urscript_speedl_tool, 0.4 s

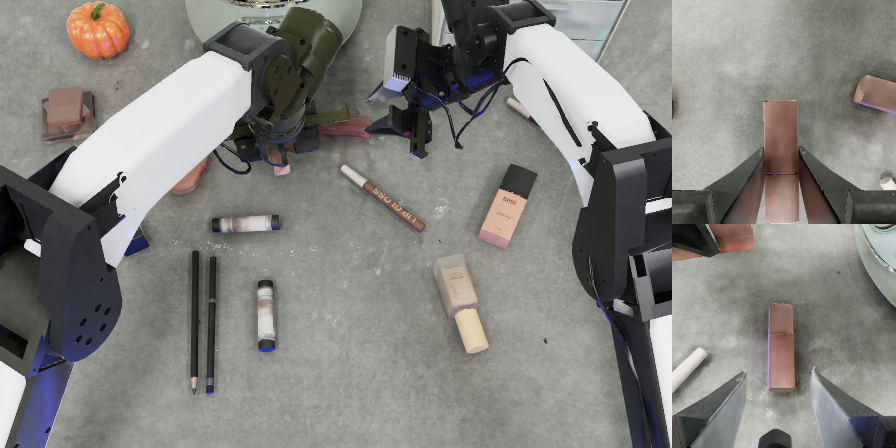R 47 656 514, -67 73 14, 9 -11 99, 38. L -74 658 467, -8 94 34, 98 1 21, 20. Camera 703, 0 88 48, 100 0 0

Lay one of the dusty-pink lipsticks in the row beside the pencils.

speedl(in_tool([0.000, 0.000, 0.000, 0.00, 0.00, 0.00]), a=5) # right
rq_move(141) # right
speedl(in_tool([-0.112, 0.023, -0.055, -0.03, 0.01, 0.06]), a=5) # left
rq_move(255) # left
